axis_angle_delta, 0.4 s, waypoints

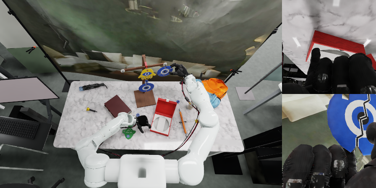R 709 -213 381, 5 97 -25, -100 5 1, 29, tips -26 -146 182, -19 -175 176, -14 -128 91, -2 -131 77, 6 -133 70. L 326 -18 71, -52 -15 -84, 59 -78 -22, 58, tips -52 129 198, -33 193 200, -29 126 96, -17 127 82, -2 122 75. Camera -26 -5 1291, 49 2 -87, 1 -100 -1

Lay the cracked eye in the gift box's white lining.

right position: 0.1 -0.1 0.1; rotation: -0.49 -0.35 -0.80 0.4; gripper: 2.9; thumb: 0.0 0.0 0.0; index: 0.0 0.0 0.0; ring: 0.0 0.0 0.0
left position: 0.0 0.0 0.0; rotation: 0.58 0.74 -0.35 0.1; gripper: 6.0; thumb: 0.0 0.0 0.0; index: 0.1 -0.1 0.0
